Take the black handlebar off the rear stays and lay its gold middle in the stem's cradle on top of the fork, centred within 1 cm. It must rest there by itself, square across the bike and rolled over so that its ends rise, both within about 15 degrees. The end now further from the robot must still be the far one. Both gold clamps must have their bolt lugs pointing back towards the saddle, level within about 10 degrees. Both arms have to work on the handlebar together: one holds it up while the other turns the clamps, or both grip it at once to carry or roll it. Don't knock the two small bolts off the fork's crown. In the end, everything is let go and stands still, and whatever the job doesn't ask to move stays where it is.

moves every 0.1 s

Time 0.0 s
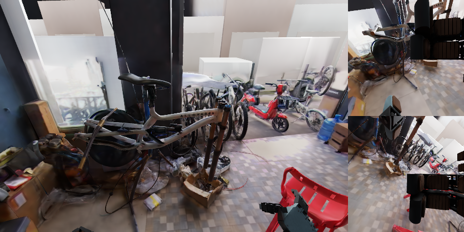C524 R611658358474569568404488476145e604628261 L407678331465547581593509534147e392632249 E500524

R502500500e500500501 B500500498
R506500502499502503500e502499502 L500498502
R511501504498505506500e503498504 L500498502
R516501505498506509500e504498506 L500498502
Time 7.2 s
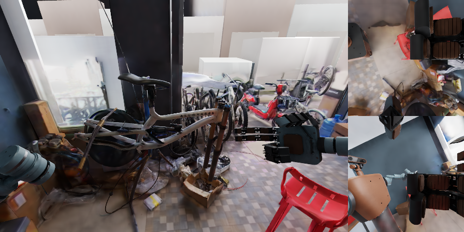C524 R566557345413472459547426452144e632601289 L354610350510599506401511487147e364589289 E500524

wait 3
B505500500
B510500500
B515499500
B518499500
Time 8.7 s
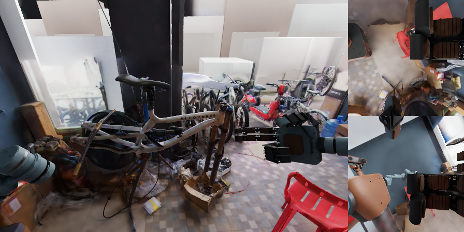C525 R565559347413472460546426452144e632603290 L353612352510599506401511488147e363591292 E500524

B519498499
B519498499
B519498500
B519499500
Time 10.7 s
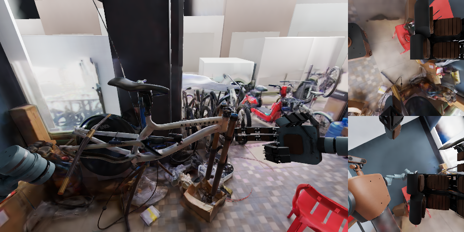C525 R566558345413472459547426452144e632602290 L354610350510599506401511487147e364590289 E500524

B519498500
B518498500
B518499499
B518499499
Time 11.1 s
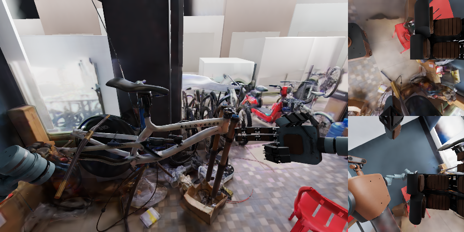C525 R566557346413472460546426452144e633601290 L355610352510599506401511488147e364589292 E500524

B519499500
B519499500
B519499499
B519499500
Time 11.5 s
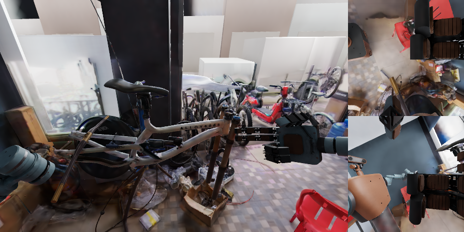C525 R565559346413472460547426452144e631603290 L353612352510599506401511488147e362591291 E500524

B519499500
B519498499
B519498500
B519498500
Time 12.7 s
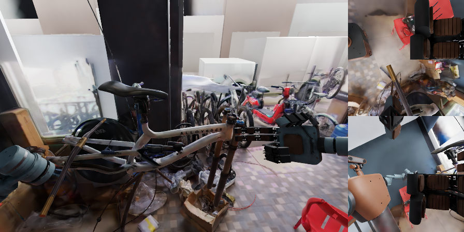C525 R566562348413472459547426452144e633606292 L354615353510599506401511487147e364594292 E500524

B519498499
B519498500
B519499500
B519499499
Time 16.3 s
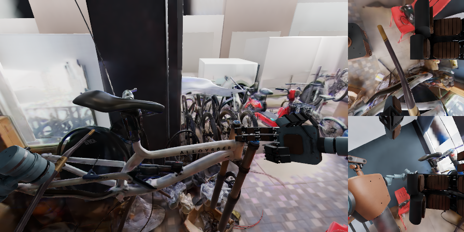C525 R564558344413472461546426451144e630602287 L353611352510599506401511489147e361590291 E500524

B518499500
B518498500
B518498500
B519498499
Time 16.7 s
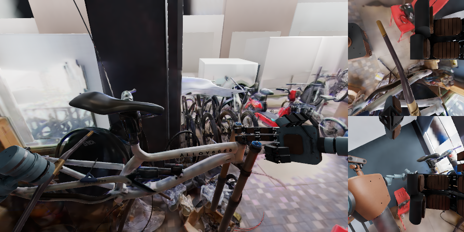C526 R565559344413472459547426452144e632603289 L354611350510599506401511487147e363591289 E500524

B519499499
B519499500
B519499500
B519499500
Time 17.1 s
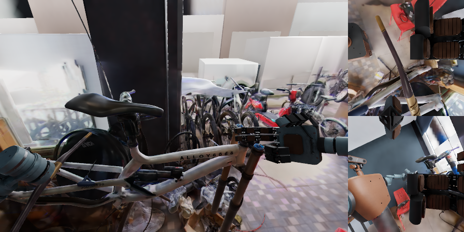C525 R565559346413472459547426452144e632603290 L353612351510599506401511487147e363591291 E500524

B519499499
B519499499
B519498500
B519498500
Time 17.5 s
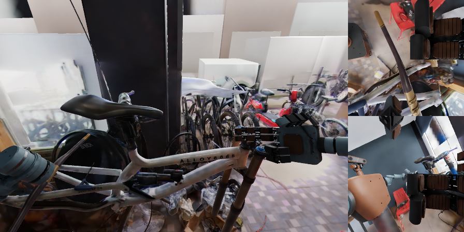C525 R564560345413472459547426452144e631604289 L353613350510599506401511487147e362592289 E500524

B519498500
B519499499
B518499499
B518499500
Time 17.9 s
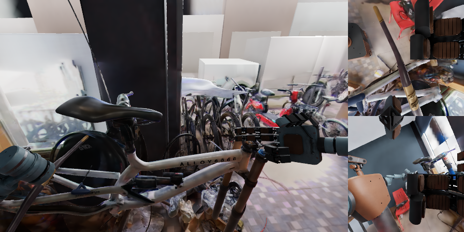C525 R566558345413472459547426452144e633602290 L354611349510599506401511487147e364590288 E500524

B518499500
B519499500
B519499500
B519499499
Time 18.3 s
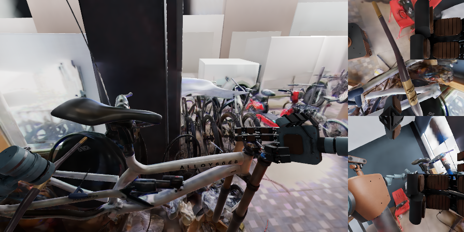C525 R565559346413472459547426452144e632603290 L354612351510599506401511487147e363591290 E500524

B519498499
B519498500
B514498500
B509499500
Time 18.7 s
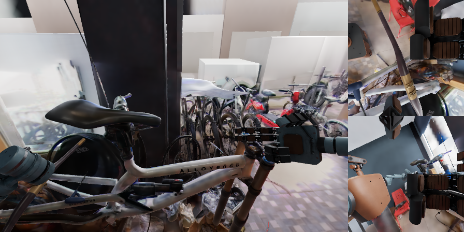C526 R564563344413472459547426452144e631607289 L353616348510599506401511487147e362595288 E500524

hold
hold
hold
hold
L501506501500500500460
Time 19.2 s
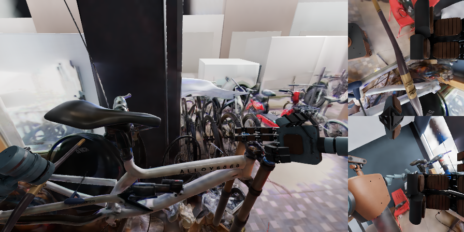C526 R564563344413472459547426452144e631607289 L352616348510599506401511487129e363595288 E500524

L501512503500500500460
L501514503500500500468
L501513503500501500473
L501513503
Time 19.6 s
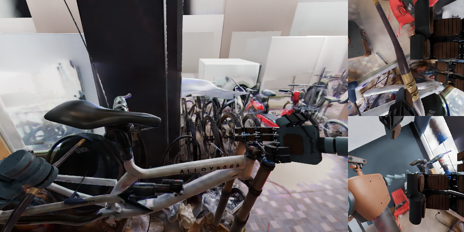C526 R564563344413472459547426452144e631607289 L353621350510599507401511488073e364598287 E500524

L501514502e506513497
L502513502e507514496
L502514502
L501513501
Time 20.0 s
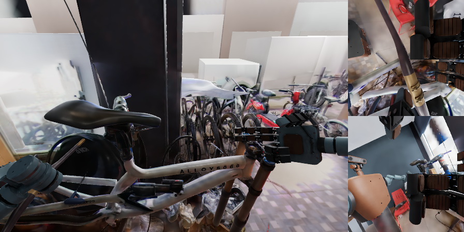C526 R564563344413472459547426452144e631607289 L353627351510599506401510488073e366603285 E500524

L501512501
L501511501
L501510500
L501509500
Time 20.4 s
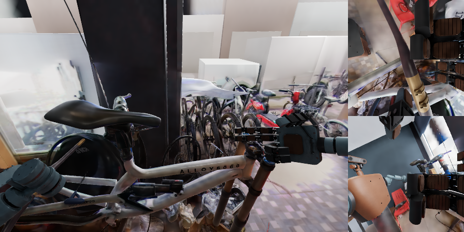C526 R564563344413472459547426452144e631607289 L354631351510599507401511488073e367605285 E500524

L501506501
L501506501
L501506500
L501506500
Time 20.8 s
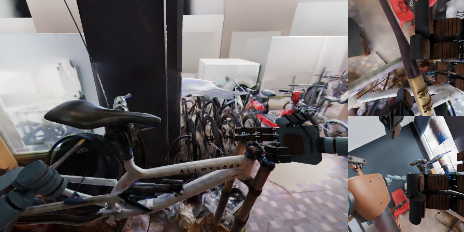C526 R564563344413472459547426452144e631607289 L354634352510599507401511488073e368606284 E500524

L500506500
L500505500
L501504500
L501504500
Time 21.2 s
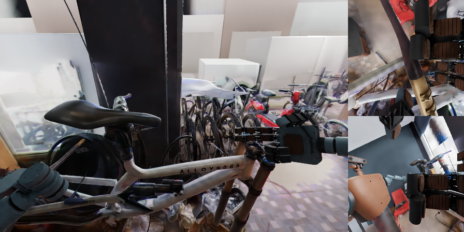C526 R564563344413472459547426452144e631607289 L354635352510599507401511488073e368607284 E500524

L500503500
L500503500
L500503500e503506497
L501503500e503506497
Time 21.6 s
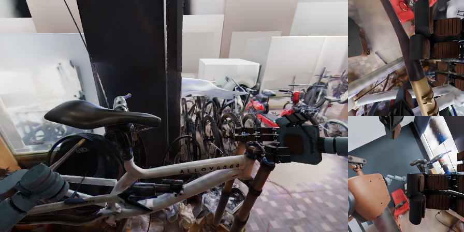C526 R564563344413472459547426452144e631607289 L354637352509599506401510488074e369608283 E500524

L501503500
L500503500
L500503500
L500502500
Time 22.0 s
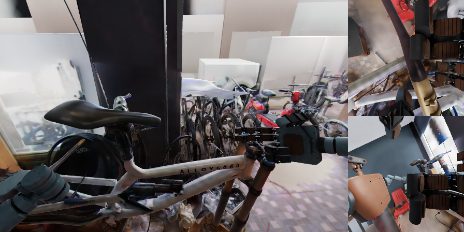C526 R564563344413472459547426452144e631607289 L354638352510599506401510488074e370609283 E500524

L500502500
L501503500
L501503500
L500502500
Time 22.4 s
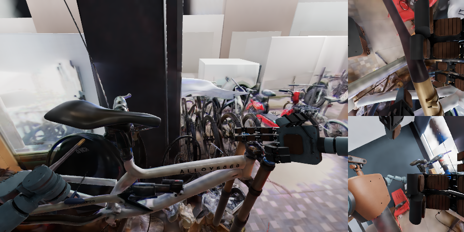C526 R564563344413472459547426452144e631607289 L355639352510599506401510488074e370609283 E500524

L500502500
L500502500
hold
hold
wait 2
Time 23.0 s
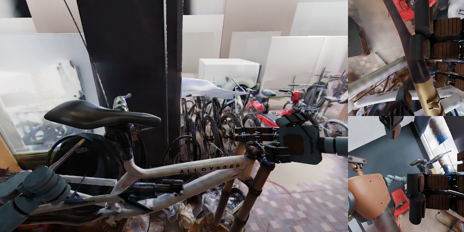C526 R564563344413472459547426452144e631607289 L354639352510599506401510488074e370610283 E500524

L500500500500501500460
L500500500500501500460
L500500500500500500464
L500500500500500500467
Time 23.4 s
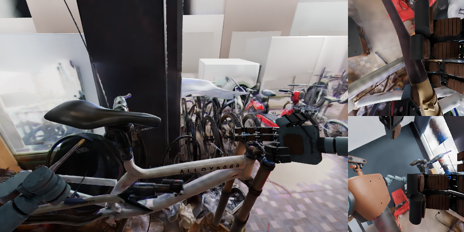C526 R564563344413472459547426452144e631607289 L355639352510599507401510488033e370610283 E500524

L500500500500500500475
L500500500500500500475
L500500500500500500475
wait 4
R499498500 L501495501
R499496500 L501488501501500498490
R499495500 L501486501502500497490
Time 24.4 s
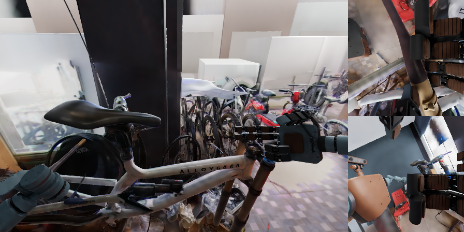C526 R564561344413472459547426452144e631606290 L355637352512599506401512489033e370608283 E500524

R499495500 L500486502
R499495500 L500486502501500498490
R500496500 L500489501
R500497500 L500489501502501499490
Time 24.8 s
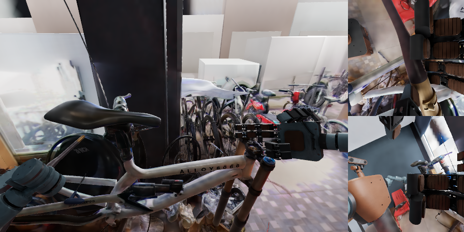C526 R564559344413472459547426452144e631604291 L356632352514599507402515489033e368606284 E500524

R499497500 L502487501502501498490
R499497500 L501486501501500498490
R499497500 L501486502502500498490
R499497500 L502486502502501497490
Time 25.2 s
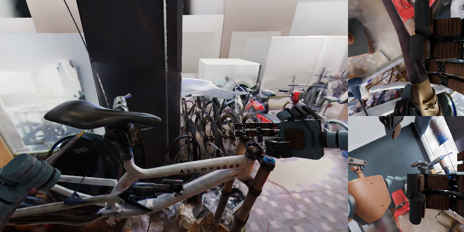C526 R563558344413472459547426452144e631603292 L356626353518598509402518491033e367603285 E500524

R500497500 L502486502
R500496500 L501486501501500498490
R499496500 L501487501502500498490
R499497500 L502487502502501498490e501500502
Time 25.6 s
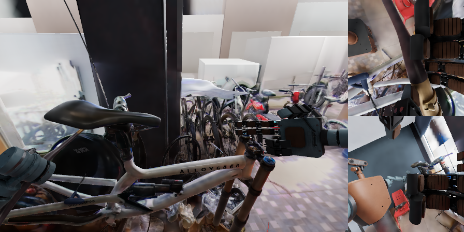C526 R563556344413472459547426452144e631602293 L357620353520597511403521491033e366601287 E500524

R499497500 L503487502501501497490e502500502
R499497500 L504487502502501496490
R499497500e504495500 L504486502502501497490
R500497500e505495500 L503487501502501497490
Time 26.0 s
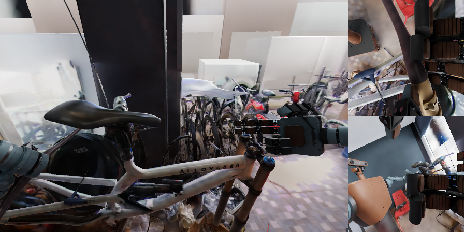C526 R562555344414472458547426452144e632600293 L358615354525596512404526494033e366599288 E500524

R500497500 L503487501502501497490
R499496500 L503486502501502497490
R499497500 L503487502502502497490
R500497500 L504488502502501497490e503500503
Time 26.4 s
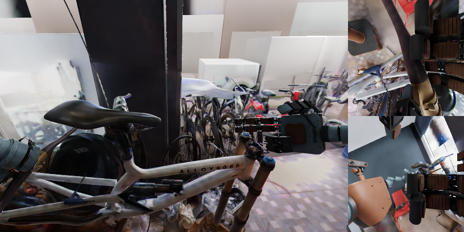C526 R563553344413472459547426452144e632599294 L360609354530594514405531497033e365596289 E500524

R500497500 L505487502501501496490e504500504
R499497500 L506488502502502496490
R499496500 L505487502502502496490
R499497500 L505487501502502496490
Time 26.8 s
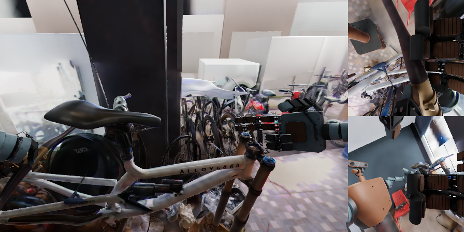C526 R563552344413472459547426451144e632597295 L362603355536592515407537500033e366595291 E500524

R499497500 L505487502502502496490
R499497500 L504487502502502496490
R500497500 L504489501502502497490
R500496500 L505489501502502497490e505500504
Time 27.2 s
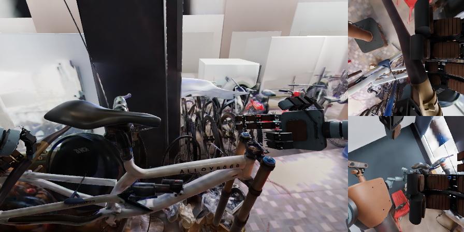C526 R562551344413472459547426451144e632596295 L364598356541590516409541504033e366592292 E500524

R499496500 L506488502502503496490e506500505
R499496500 L506488502502503495490
R499496500 L505487502502502495490
R499496500 L506488502502502496490
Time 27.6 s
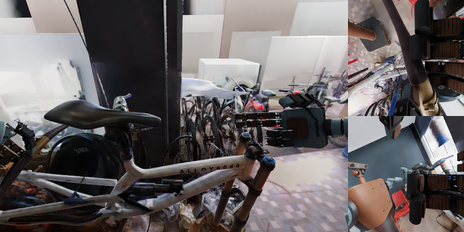C526 R562549344413472459547426451144e632594296 L366593357548586517412547509033e367591294 E500524

R499497500 L506488502502503496490
R500497500 L505489501502503496490
R500496500 L505489501502502496490e508500506
R499496500 L506488502501502495490e510500507
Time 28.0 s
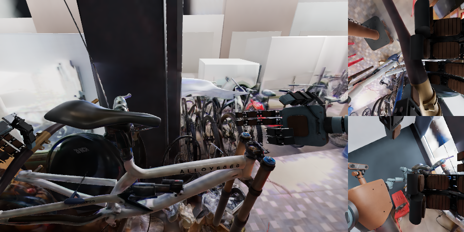C526 R562547344413472459547426451144e632593297 L369588357554583517416552513033e368589296 E500524

R499496500 L507488502502503494490
R499495500 L506487502503503495490
R499495500 L506488501502503495490
R499494500 L506487501501503495490
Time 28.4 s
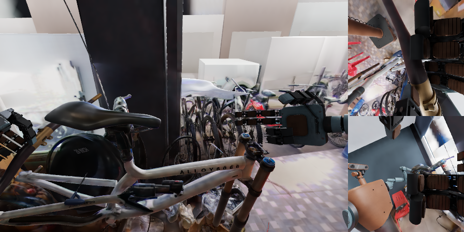C525 R560546342413472460546426451144e628592294 L370582358561577516421558520032e367587298 E500524

R499497500 L503492501501502497490
R499496500 L503491501501502497490e507499503
R499495500 L504489501502502495490e509498505
R499494500 L506487502503502494490
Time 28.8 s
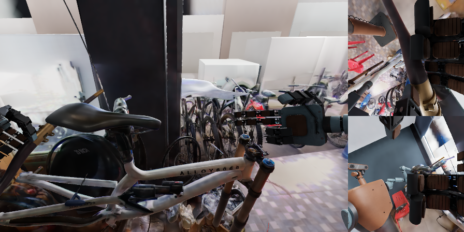C525 R560546342413472460546426451144e628592294 L372580359566574516425562524032e369587299 E500524

R499494500 L506486501502503495490
R499495500 L505486501502503494490
R499494500 L504488501502503495490
R499495500 L504488501502503495490
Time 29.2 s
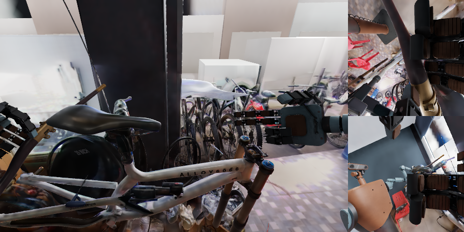C525 R563541345413472461546426451144e631587297 L377571362573567514432568529032e373580303 E500524

R499494500 L503486501501502495490
R499494500 L503486501502502494490
R499494500 L504486501502503494490e507493504
R499494500 L504487501502503495490e508493504
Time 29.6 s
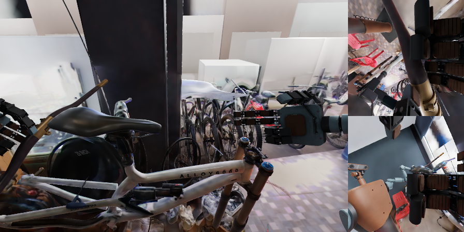C525 R559542343413472460547426451144e627588297 L376570359579560513439572533032e372581301 E500524

R499495500 L504488501502502495490
R499495500 L503487500501502495490
R499495500 L502486500502502494490
R499494500 L502486500502502494490
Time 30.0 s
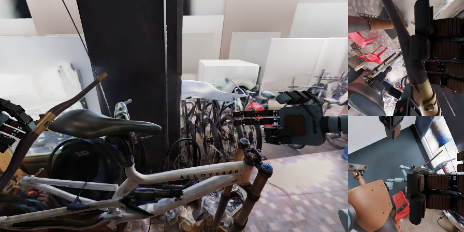C525 R563544350413472460547426451144e631590304 L381568366584553512446576537032e377581309 E500524

R499494500 L503486500501503494490
R499495500 L503486501502503494490
R500494500 L502487501502502495490
R499495500 L502487500502502495490
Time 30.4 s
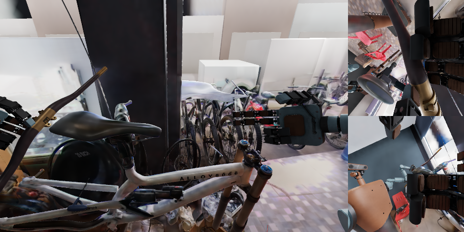C525 R562544351413472460547426451144e630590304 L382564366588546510454579541032e377580310 E500524

R499494500 L502485500502502495490
R499495500 L502486500502502495490
R499494500 L502485499501502494490
R499494500 L503486499501502494490
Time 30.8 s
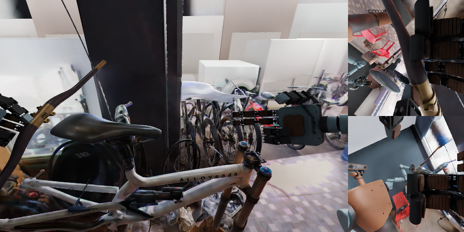C525 R559538345412472461546426451144e627585298 L380555363592538507463581545032e374572308 E500524

R499494500 L503486500502502495490
R499495500 L502486500502502495490
R499495500 L502486499502502494490
R499494500 L503485499502502494490
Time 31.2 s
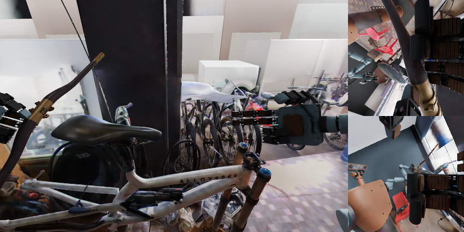C525 R560541345413472460547426451144e628588299 L382554360595530507471583548032e376573305 E500524

R499495500 L503486499502502495490
R499494500 L503485500501502495490
R499495500 L503486500501502495490
R500496500 L502490499502502497490
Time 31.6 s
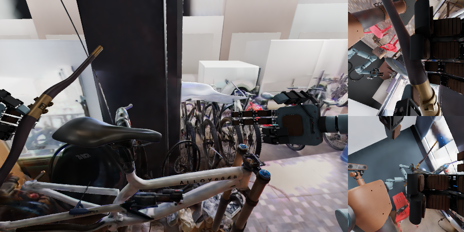C524 R558541346412472461546426451144e626587299 L382550363597523503478584550032e375571309 E500524

R499496500 L502491499502502496490
R499495500 L503488499501502495490e495493498
R499494500 L504486498501502495490e494492498
R499495500 L504486498502502496490
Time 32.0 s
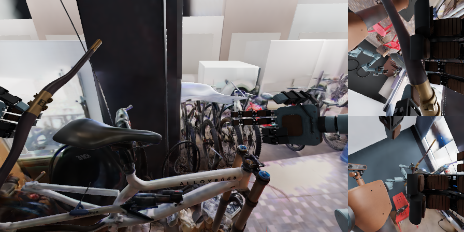C524 R558541346412472461546426451144e626587299 L384547363599516500486583553032e375570309 E500524

R499495500 L504486499502502495490
R499495500 L504486498502502495490
R500495500 L504489499501501496490
R500496500 L505489499501501496490e494496498
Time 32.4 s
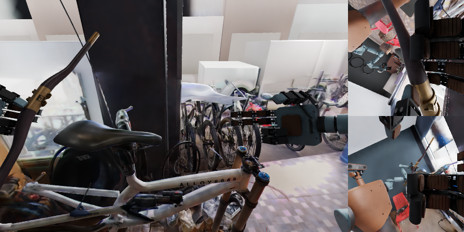C525 R559544347413472460546426451144e627590301 L388546362600509499493583556032e377572309 E500524

R499496500 L506488498502502496490e493496497
R499495500 L506489497502503497490
R499496499 L506488498502502496490
R499495500 L506487498502502496490
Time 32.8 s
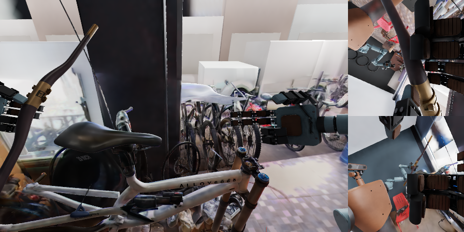C525 R558541344413472460546426451144e626588298 L389540357600503497499581558032e375569305 E500524

R499495500 L507487498502502496490
R499495500 L507487498501502496490e495496498
R500497500 L505491498501502497490e491498496
R500496500 L504493498501501498490
